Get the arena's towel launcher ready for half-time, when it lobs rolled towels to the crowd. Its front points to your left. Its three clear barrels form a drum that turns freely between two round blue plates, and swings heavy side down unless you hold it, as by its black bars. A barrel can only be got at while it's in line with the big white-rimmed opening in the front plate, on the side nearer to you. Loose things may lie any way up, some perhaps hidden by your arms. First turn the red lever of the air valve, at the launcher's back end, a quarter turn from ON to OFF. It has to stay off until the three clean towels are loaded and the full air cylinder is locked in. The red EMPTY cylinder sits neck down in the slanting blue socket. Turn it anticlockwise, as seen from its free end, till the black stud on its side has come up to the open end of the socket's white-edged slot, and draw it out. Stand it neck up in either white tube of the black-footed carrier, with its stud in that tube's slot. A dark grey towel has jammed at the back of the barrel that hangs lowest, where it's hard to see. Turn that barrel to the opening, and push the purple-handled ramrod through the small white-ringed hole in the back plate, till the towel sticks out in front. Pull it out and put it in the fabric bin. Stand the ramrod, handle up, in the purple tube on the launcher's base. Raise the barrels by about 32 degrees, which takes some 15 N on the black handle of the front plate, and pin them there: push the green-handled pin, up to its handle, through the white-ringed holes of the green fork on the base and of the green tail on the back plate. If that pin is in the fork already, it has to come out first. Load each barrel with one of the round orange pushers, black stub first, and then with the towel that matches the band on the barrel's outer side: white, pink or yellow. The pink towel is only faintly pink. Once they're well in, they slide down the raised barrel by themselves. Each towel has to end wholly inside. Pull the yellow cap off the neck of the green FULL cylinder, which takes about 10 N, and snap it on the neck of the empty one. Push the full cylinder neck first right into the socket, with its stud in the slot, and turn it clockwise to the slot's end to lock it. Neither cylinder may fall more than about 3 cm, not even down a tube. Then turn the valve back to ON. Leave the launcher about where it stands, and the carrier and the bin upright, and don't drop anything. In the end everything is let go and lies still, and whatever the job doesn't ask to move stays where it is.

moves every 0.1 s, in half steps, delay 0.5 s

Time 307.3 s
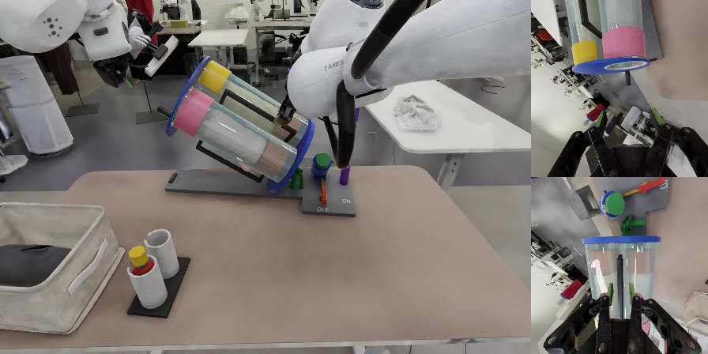C535 R512575419470579554464543417035e587509283 L433545419496571570454561435086e392505264

R519510482514470486500
R519514482516472486500
R516516486516472486500
R516518486516470486500
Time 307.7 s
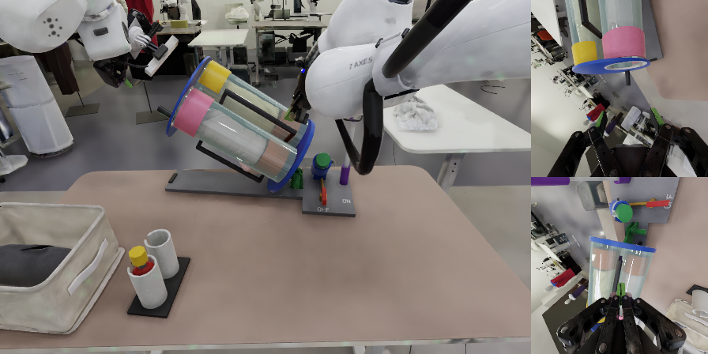C535 R517574412468577556483553417001e593508276 L433545419496571570454561435086e392505264

R516518488516470486500
R514516488516470486500
R514520488516472486500
R515520490514472486500
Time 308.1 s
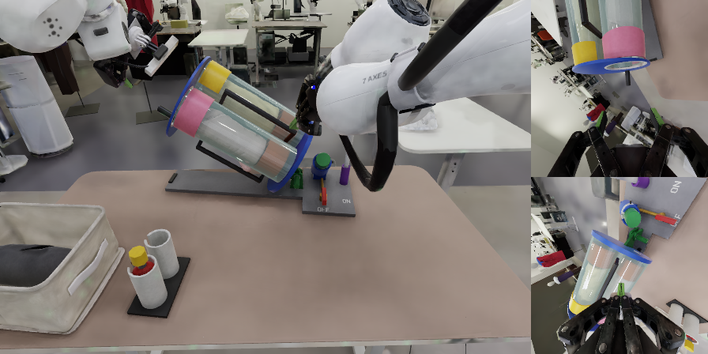C535 R519577409464574557509563423000e596507273 L433545419496571570454561435086e392505264

R515518490516470486500
R515518490516470486500
R514520488516470486500
R513520490514472486500
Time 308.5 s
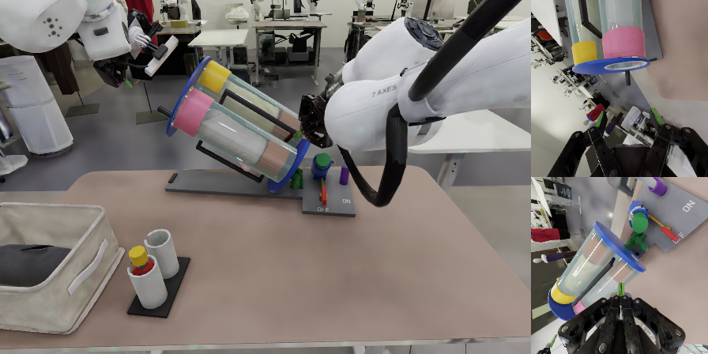C535 R522583405460572557533569435000e600507273 L433545419496571570454561435086e392505264

R513520492516472486500
R515520492516470486500
R513522492516470486500
R515522494514470486500
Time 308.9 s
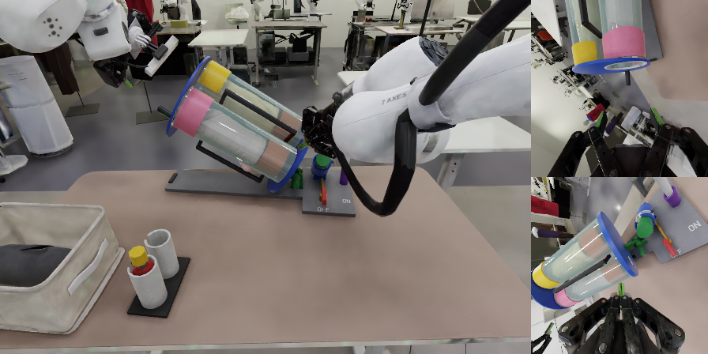C535 R524588403456571555554570453000e604508274 L433545419496571570454561435086e392505264

R515522496516472486500
R513522496516472486500
R513522496516470486500
R514524498514470486500
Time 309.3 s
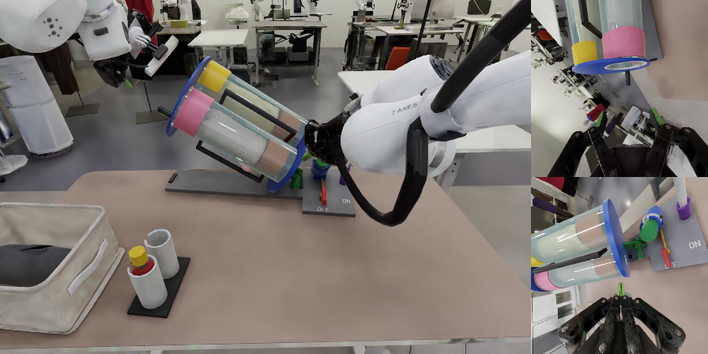C535 R526594400453570553571566475000e610509277 L433545419496571570454561435086e392505264

R516522498516470486500
R515524496516470484500
R512524498516472486500
R514524500514472486500
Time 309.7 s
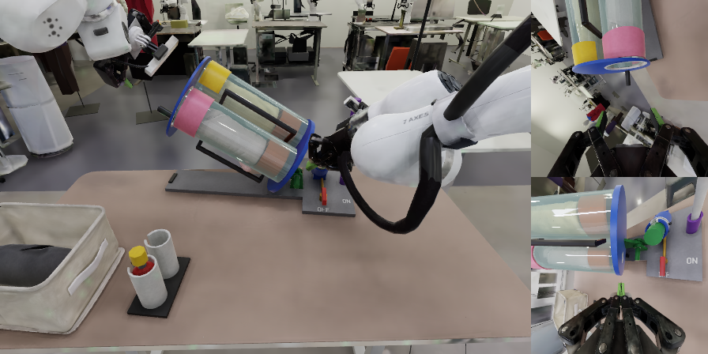C535 R528599398450570550581558499000e615511280 L433545419496571570454561435086e392505264

R514522500514470486500
R516522498514470486500
R516522498516472486500
R515522496516472486500
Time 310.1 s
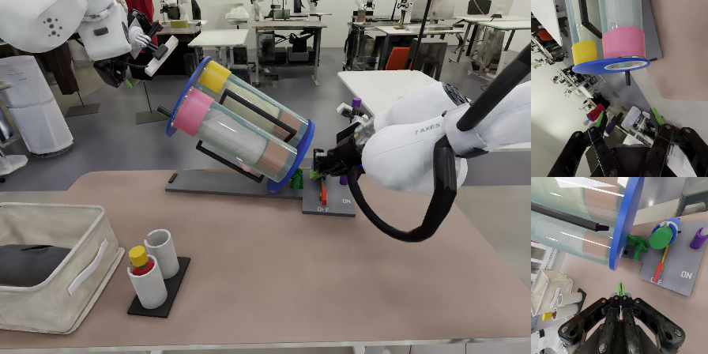C535 R530605397447571546585547525000e621514284 L433545419496571570454561435086e392505264

R515522496516470486500
R514522498514470486500
R517520496512474485500
R513514496512478487500
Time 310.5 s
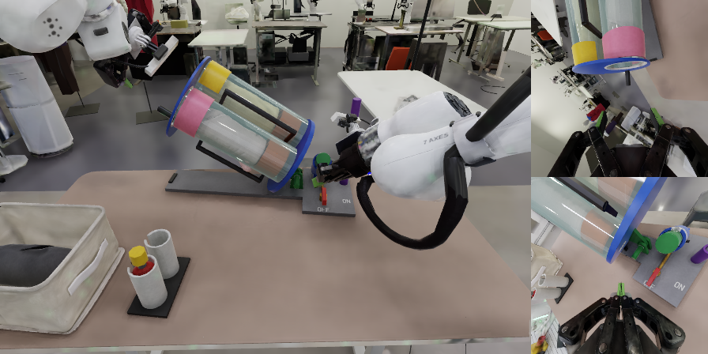C535 R533611396446573542582533548000e626516287 L433545419496571570454561435086e392505264

R510510497509482491500
R512512498507484493500
R510510499507486493500
R510508499507486493500
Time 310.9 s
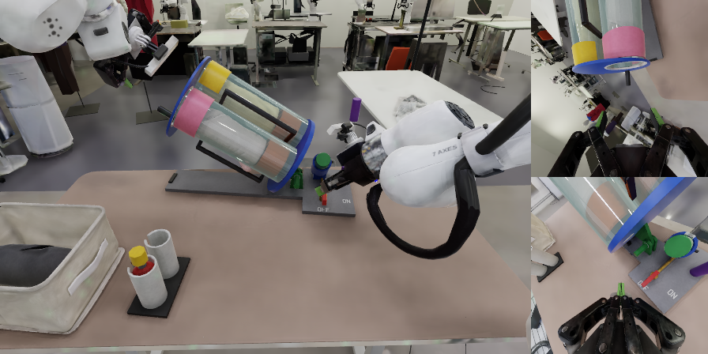C535 R535616394446574539571517568000e629519290 L433545419496571570454561435086e392505264

R508506499507490495500
R508506499504492497500
R508504501504492497500
R506500503
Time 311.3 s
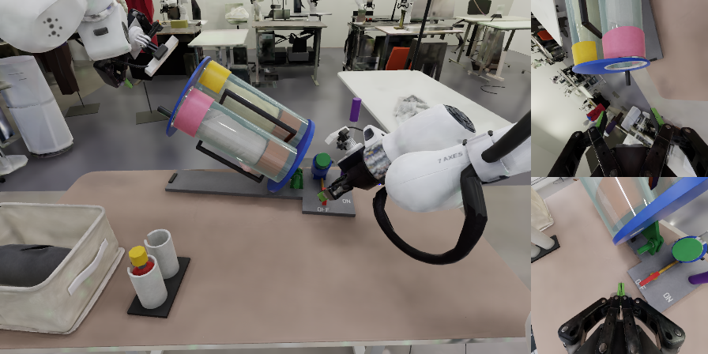C535 R537620393446576536562507578000e631520290 L433545419496571570454561435086e392505264

R505498505
R503496504
R503498504
R506498503
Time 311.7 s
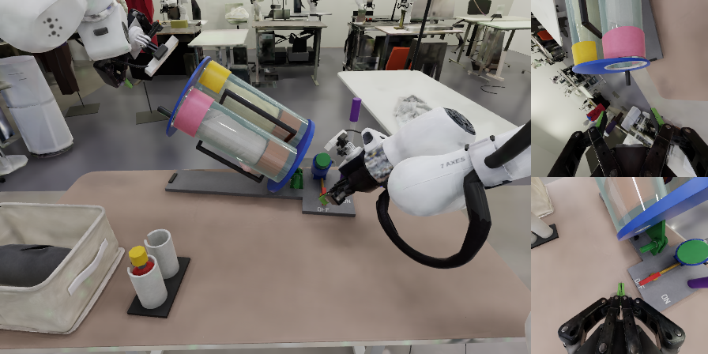C535 R537621392447577535556501583000e632520291 L433545419496571570454561435086e392505264

R504498503
hold
hold
hold
hold
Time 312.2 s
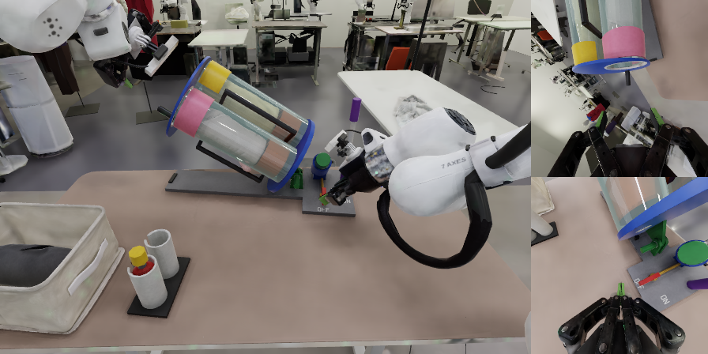C535 R538622392447577535555500583000e632520291 L433545419496571570454561435086e392505264

R497506506
R494512511
R486526526
R481536540
R479540548
R481538550
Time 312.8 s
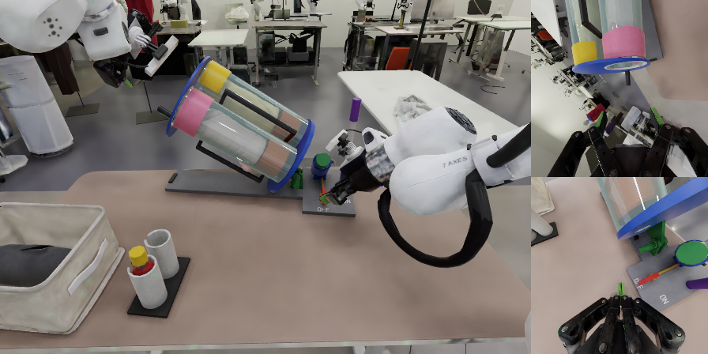C535 R538621393446577535555500583000e632521292 L433545419496571570454561435086e392505264

R490530545502500500500
R491522539
R507514523
R519508511
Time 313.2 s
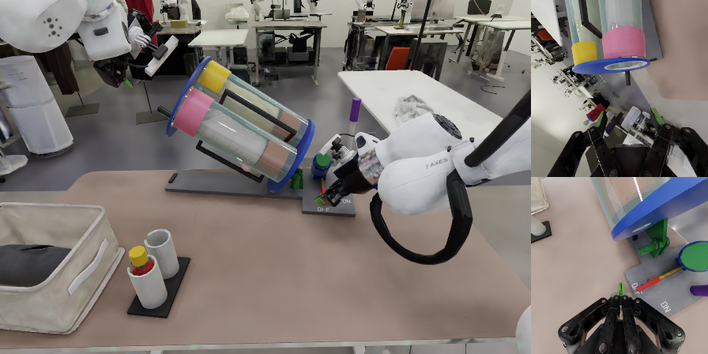C535 R535627398446577535555501584000e629522299 L433545419496571570454561435086e392505264

R531502496
R538500489
R546500490
R545502494
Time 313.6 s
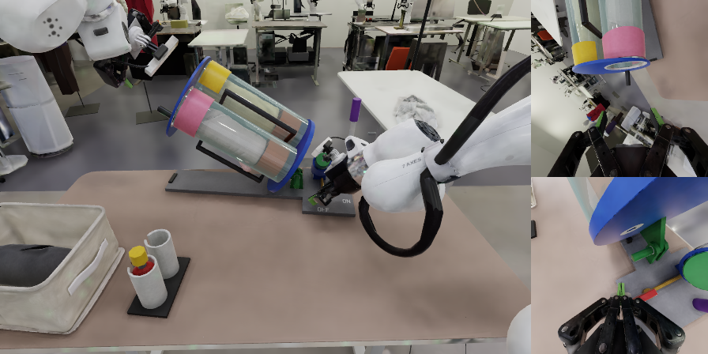C535 R534633406446577535555500584000e626526308 L433545419496571570454561435086e392505264

R542500506
R539500511
R523496511
R516496512
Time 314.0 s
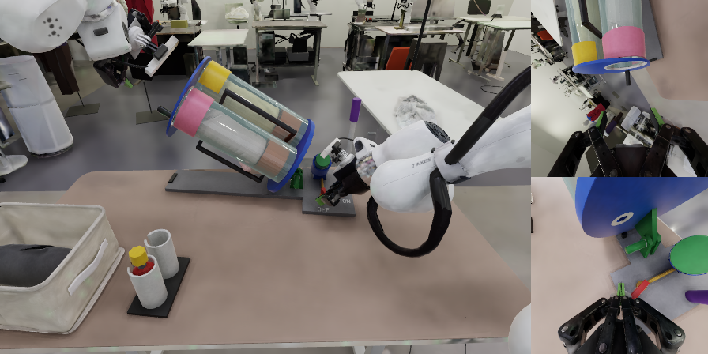C535 R540634406446576535555500584000e630527306 L433545419496571570454561435086e392505264

R514498514
R518498517
R515500512
R511500512
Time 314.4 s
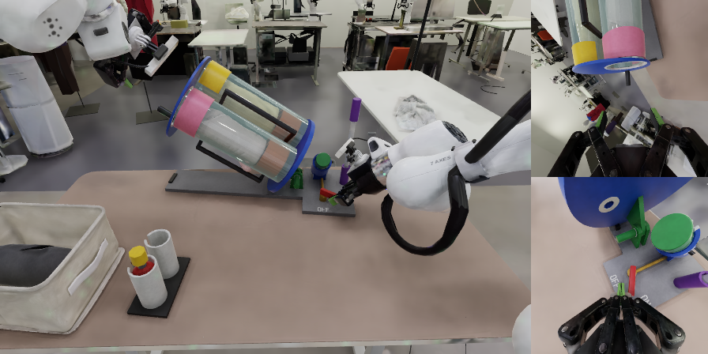C535 R548634406446577535555500584000e636529303 L433545419496571570454561435086e392505264

R508498513
R510498517
R506500513
R505500511
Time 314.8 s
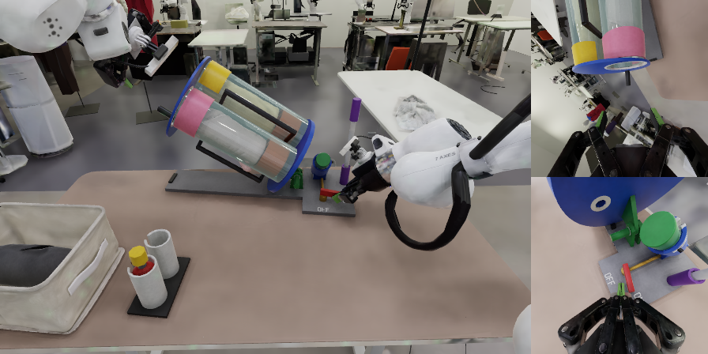C535 R551634409446577535555500584000e638530303 L433545419496571570454561435086e392505264

R506498513
R506498513
R506498513
R506498513
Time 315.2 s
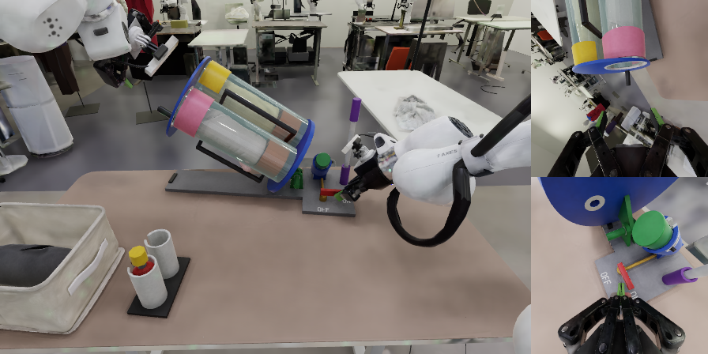C535 R553634410446577535555500584000e639531303 L433545419496571570454561435086e392505264

R506496513
R506496513
R506496513
R506496513
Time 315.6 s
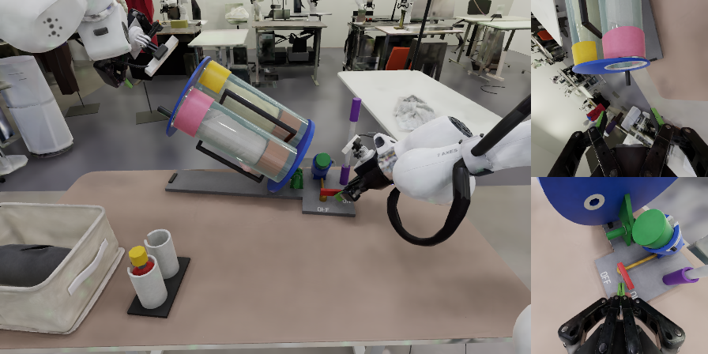C535 R553634410446577534554501584000e639531304 L433545419496571570454561435086e392505264

R506496513
R506496513
R506496513
R506496513
R506496513
R506496513
R506496513
R506496513
R503494506
R502492500
R503482478
R504472458
R515458437
R525444437
R535432432500500498540
R535426432500500500540
R533428436500500500540
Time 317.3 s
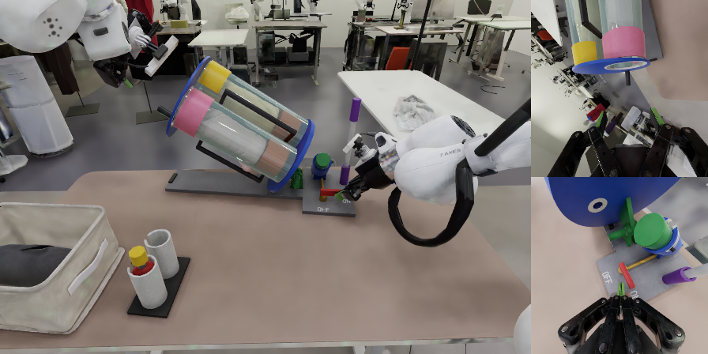C535 R553632408446576535554500584000e640530300 L433545419496571570454561435086e392505264

R530434442500500500540
R518456458498500500540
R510474473498500500540
R501492490500500500540
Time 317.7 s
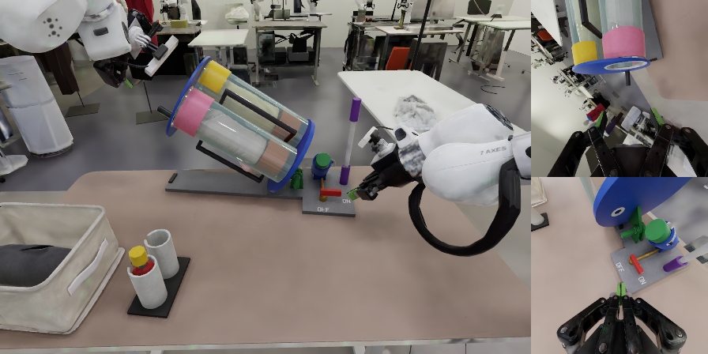C535 R558620395446577536555499584008e644526282 L433545419496571570454561435086e392505264

R498496498500500500535
R498502498500502500526
R498500500500502502516
R498500500500500500507
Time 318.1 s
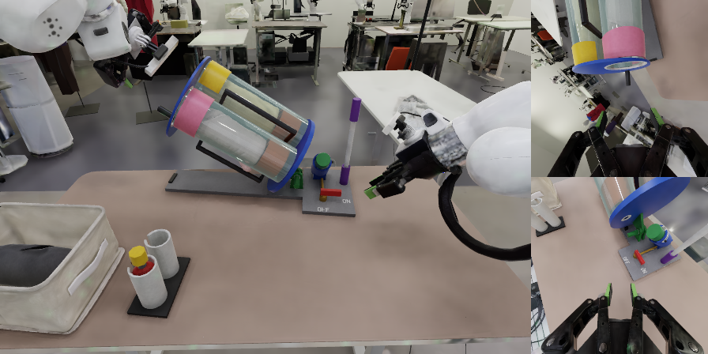C535 R564608385446577535555500584046e650529263 L433545419496571570454561435086e392505264

hold
hold
hold
hold
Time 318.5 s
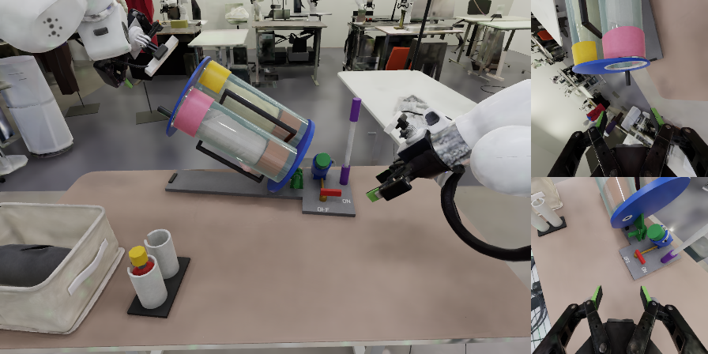C535 R564607384446577535555500584083e650530261 L433545419496571570454561435086e392505264

hold
hold
hold
hold
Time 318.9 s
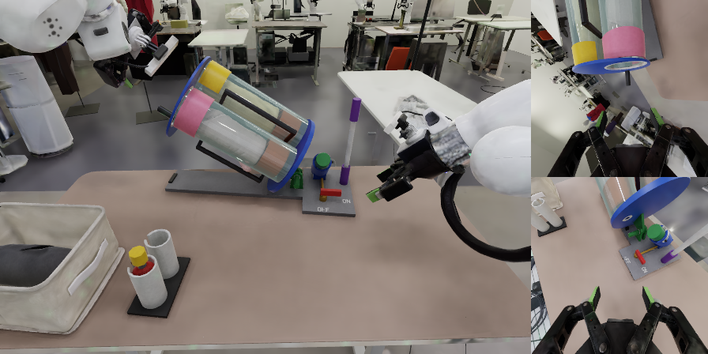C535 R564607384446577535555499584087e650530261 L433545419496571570454561435086e392505264

hold
hold
hold
hold
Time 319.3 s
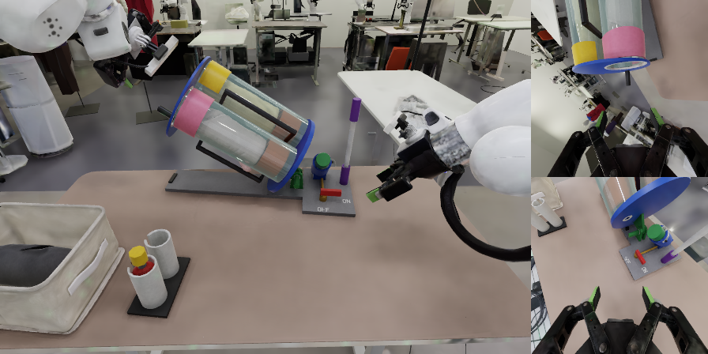C535 R564607384446577535555500584087e650529261 L433545419496571570454561435086e392505264

done
